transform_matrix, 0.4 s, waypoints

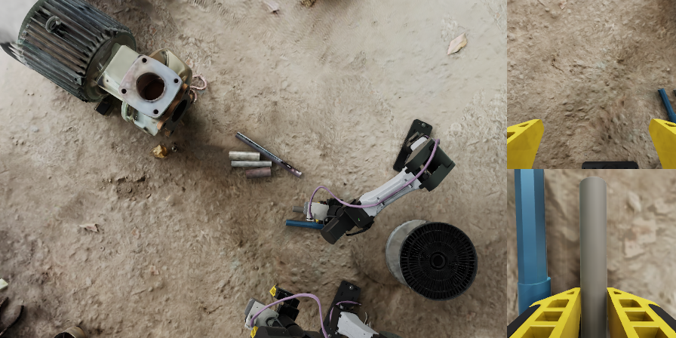R 204 36 18, 38 11 -92, 32 -95 2, 21. L 272 352 311, 47 0 -88, -2 -100 -1, 94. Camera 422 111 1404, 4 -8 -100, -90 -43 0
right matrix: 0.866 0.324 0.380 0.204 0.305 -0.946 0.112 0.036 0.396 0.019 -0.918 0.018; gripper: 0.021
left matrix: 0.881 -0.025 0.473 0.272 -0.027 -1.000 -0.001 0.352 0.472 -0.012 -0.881 0.311; gripper: 0.094

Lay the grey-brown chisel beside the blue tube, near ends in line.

right matrix: 0.866 0.328 0.377 0.204 0.304 -0.945 0.123 0.038 0.397 0.008 -0.918 0.021; gripper: 0.032
